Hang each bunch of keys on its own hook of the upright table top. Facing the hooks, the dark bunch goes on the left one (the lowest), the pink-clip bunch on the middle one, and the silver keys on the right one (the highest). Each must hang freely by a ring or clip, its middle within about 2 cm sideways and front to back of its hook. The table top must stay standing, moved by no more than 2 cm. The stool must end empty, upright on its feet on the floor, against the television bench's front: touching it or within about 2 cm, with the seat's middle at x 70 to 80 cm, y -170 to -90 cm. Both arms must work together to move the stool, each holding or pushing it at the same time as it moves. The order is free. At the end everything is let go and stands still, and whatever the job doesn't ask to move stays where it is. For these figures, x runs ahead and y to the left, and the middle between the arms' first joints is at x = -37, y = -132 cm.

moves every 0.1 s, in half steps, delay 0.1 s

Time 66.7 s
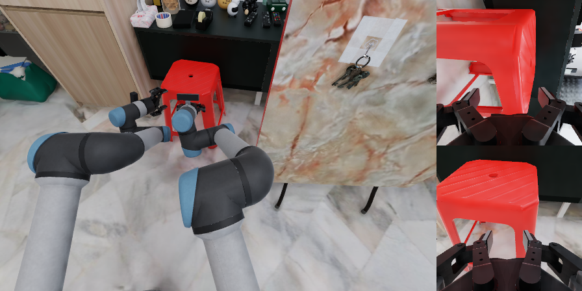C556 R476679433504555584600500495045 L439684450555534576520406528085

hold
hold
hold
hold
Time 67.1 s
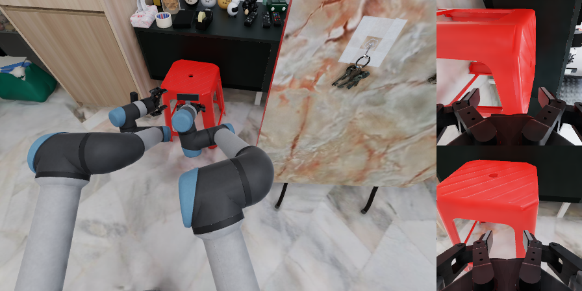C556 R476679433504555584600500495045 L439684450555534576520406528085

hold
hold
hold
hold
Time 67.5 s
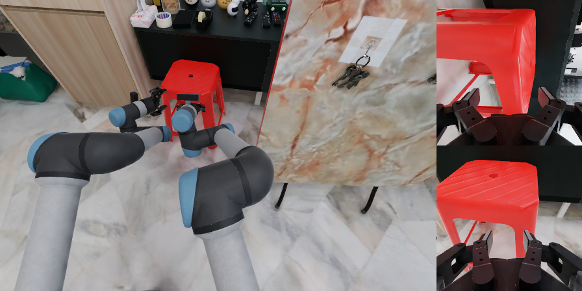C556 R476679433504555584600500495045 L439684450555534576520406528085

done
